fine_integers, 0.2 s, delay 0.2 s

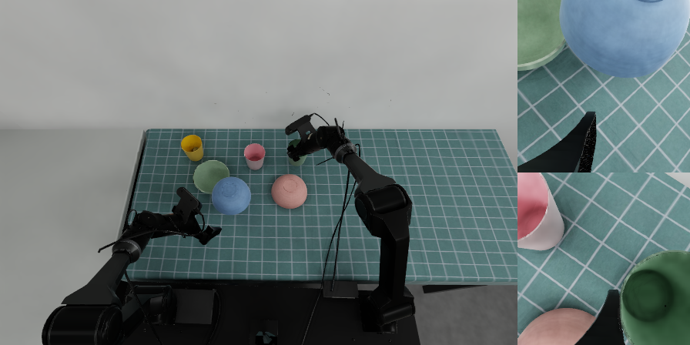R 506 -102 105, 38 28 -88, 60 -80 0, 77. L 224 192 121, 33 -53 -78, -65 -73 22, 100. Camera -36 16 947, 46 2 -89, 3 -100 -1
50560,-10236,10457,-27648,-9145,-6868,7732,22437,19168,12091,24807,-8503,7199,9962

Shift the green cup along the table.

51005,-14191,9846,-27328,-9644,-6800,7306,22437,19169,12090,24802,-8485,7179,9980
